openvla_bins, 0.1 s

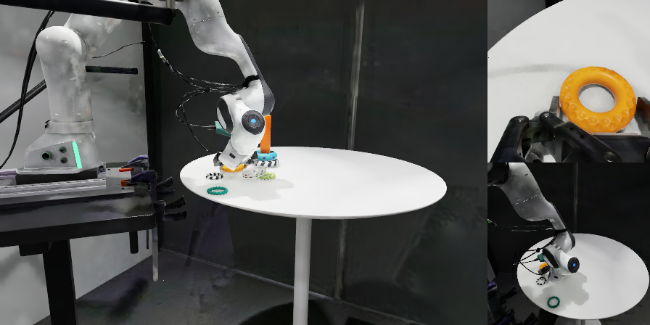R -41 16 1369, -20 37 90, 97 -5 24, 88. Camera 345, 0 -97 -23

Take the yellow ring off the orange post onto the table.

130 126 120 128 128 128 252
